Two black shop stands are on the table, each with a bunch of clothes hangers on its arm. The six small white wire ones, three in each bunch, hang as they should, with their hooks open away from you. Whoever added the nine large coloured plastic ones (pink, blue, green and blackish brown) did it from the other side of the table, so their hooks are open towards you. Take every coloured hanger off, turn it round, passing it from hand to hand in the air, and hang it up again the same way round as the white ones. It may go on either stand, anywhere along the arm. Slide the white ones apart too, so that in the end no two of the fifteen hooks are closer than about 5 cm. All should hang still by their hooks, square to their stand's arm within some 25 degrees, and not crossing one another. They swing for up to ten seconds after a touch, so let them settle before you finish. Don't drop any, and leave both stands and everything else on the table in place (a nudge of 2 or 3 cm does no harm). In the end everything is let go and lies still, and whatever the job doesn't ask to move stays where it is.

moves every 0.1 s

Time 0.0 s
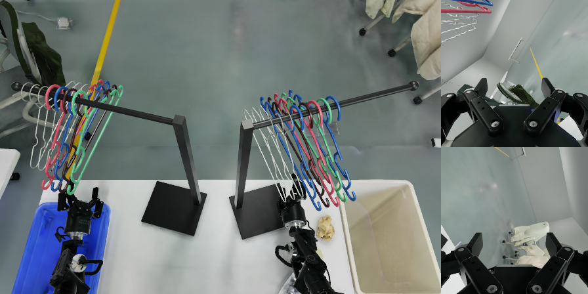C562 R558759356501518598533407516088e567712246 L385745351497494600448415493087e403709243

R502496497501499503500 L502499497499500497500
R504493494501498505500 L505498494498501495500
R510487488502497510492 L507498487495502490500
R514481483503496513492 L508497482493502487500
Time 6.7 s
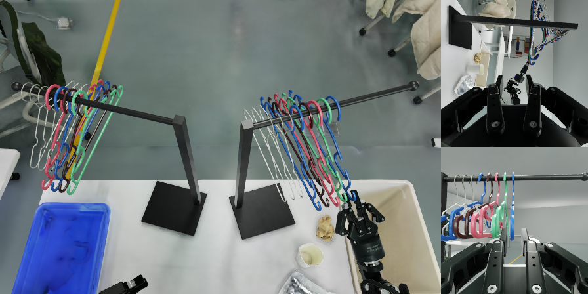C562 R583700322471460587595500531023e599707209 L450723271584506554499600490040e378684191

R498498506
R498497506
R498497506
R498498503500500500478
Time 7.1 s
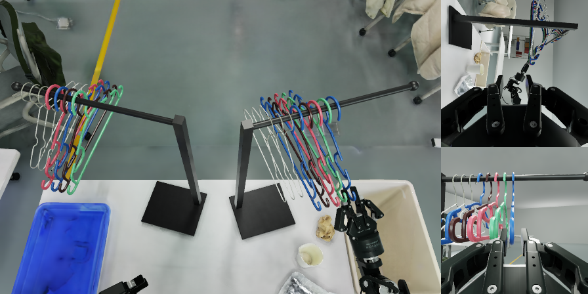C562 R583699324472460587595500531017e598707211 L450723271584506554499600490040e378684191

R499500501500500500478
R499501500500499500489
R499501500500500500495
R500500501500500500495
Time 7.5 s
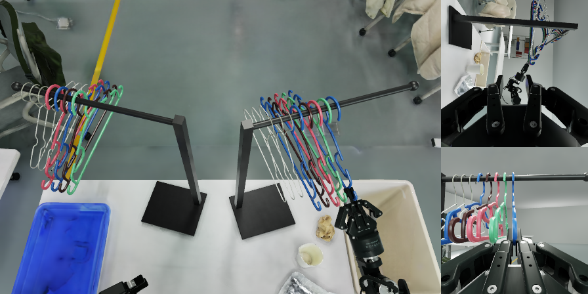C562 R583699324471460587595500531006e598707211 L450723271584506554499600490040e378684191

R499500500499500500495
hold
hold
hold
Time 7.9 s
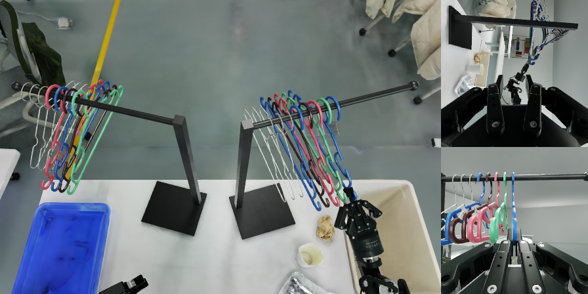C562 R583699324471461587595500531006e599707211 L450723271584506554499600490040e378684191

hold
R501497499
R503494497498500500495
R505486495495500499495
R508479493494500498495
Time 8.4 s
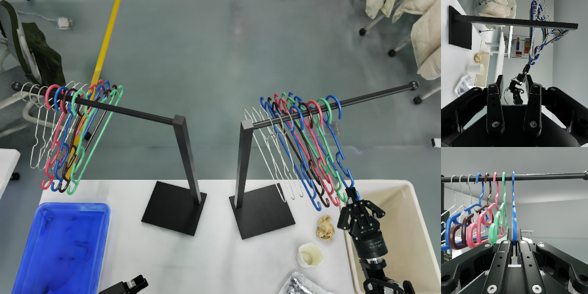C562 R584696323471465589595501531006e602703208 L450723271584506554499600490040e378684191

R507473495494500497495
R506473498493500497495
R503472503493500497495
R502472507493500497495
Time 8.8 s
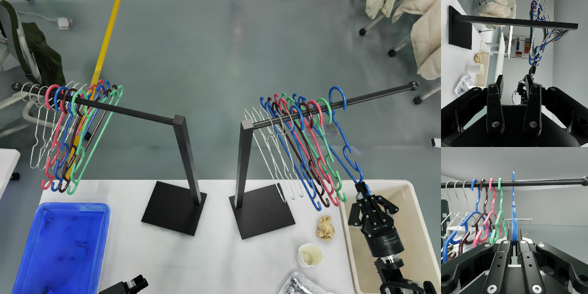C562 R586687323470477593595502531006e608692205 L450723271584506554499600490040e378684191

R500475512494499498495
R499478516494499497495
R500487515493500497495
R500495512493500498495
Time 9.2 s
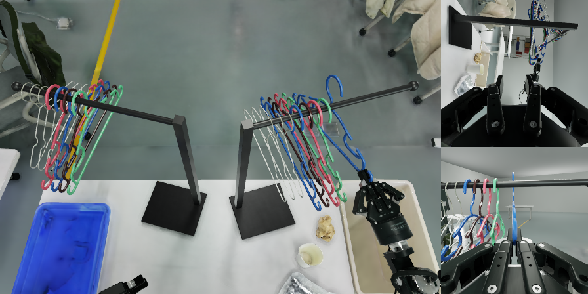C562 R586682328469488594595502531006e611685208 L450723271584506554499600490040e378684191

R501504505493500499495
R504509499494500499495
R505513491495500499495
R506515486495500500495
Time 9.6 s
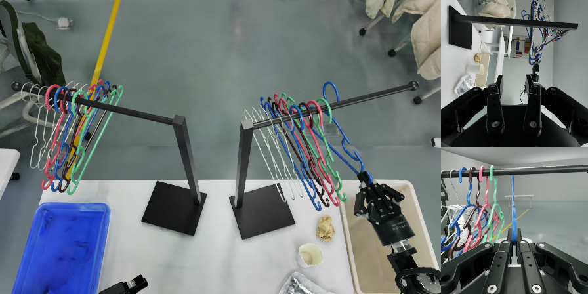C562 R587686327469497595595504531006e612682206 L450723271584506554499600490040e378684191

R507516480495500501495
R507517476495500502495
R506521473493500504495
R504525471491500505495
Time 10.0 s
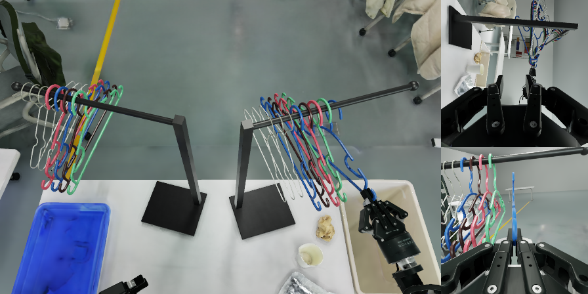C562 R590693318469502595595511531006e613677199 L450723271584506554499600490040e378684191

R503520479493500504495
R500522480492499505495
R499523477491499508495
R498525477491500508495
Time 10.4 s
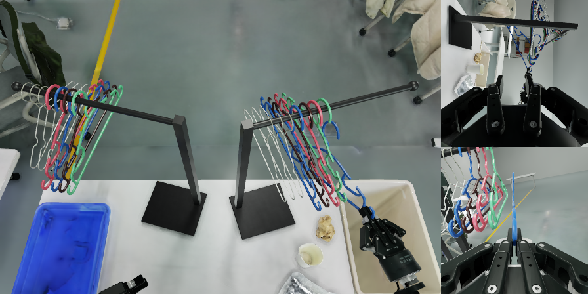C562 R590702309467511594593522530006e612674193 L450723271584506554499600490040e378684191

R497527477490500509495e496502484
R495527476488500512495
R497520482491500509495
R493519482491499509495
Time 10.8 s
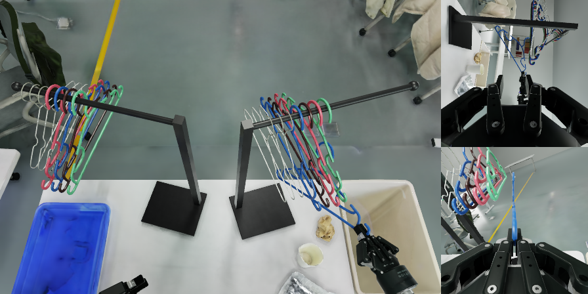C562 R588712300464520591588539526006e611673187 L450723271584506554499600490040e378684191

R490521479489498513495
R484520477487496514495
R481517478487496514495
R476512481489494514495
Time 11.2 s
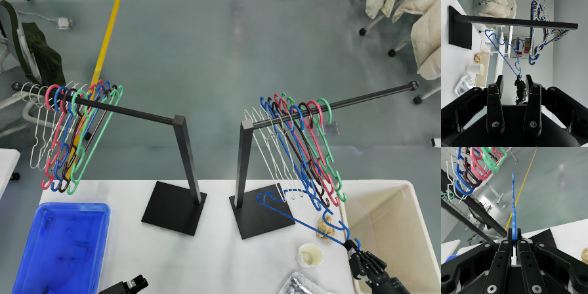C562 R581720291455527585577560522006e610672185 L450723271584506554499600490040e378684191

R473509484490493515495e498506497
R472507488490493515495e498511500
R471504492491494515495
R470502494491493515495
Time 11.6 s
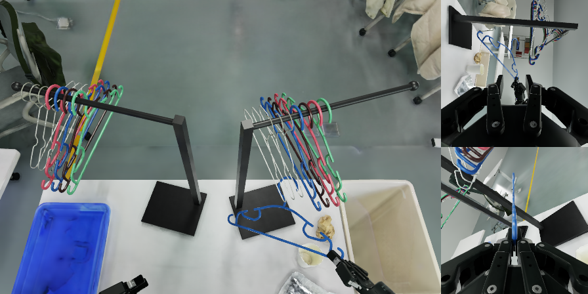C562 R569724286441528575560578518006e610675186 L450723271584506554499600490040e378684191

R469501495492492516495
R470501497492493515495e498522507
R470500499492493515495e497524508
R470498500492493516495
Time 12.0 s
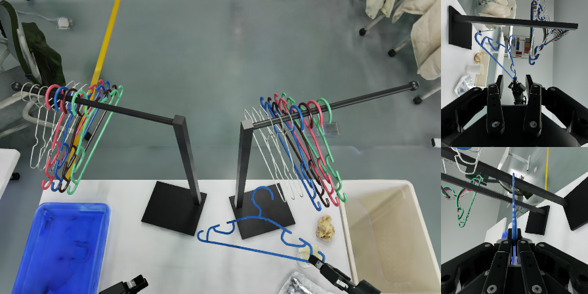C562 R556725283427524564540591511006e610682189 L450723271584506554499600490040e378684191

R470498501492493516495
R470498502492493515495
R472498503492493514495
R482497504495495509495e501506516
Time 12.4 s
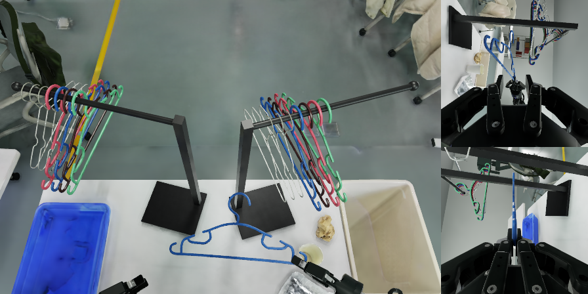C562 R545726283417515554520598502006e608690195 L450723271584506554499600490040e378684191

R485498504497496507495e502502516
R486498502496496507495
R485497502496496508495
R487498502497497506495
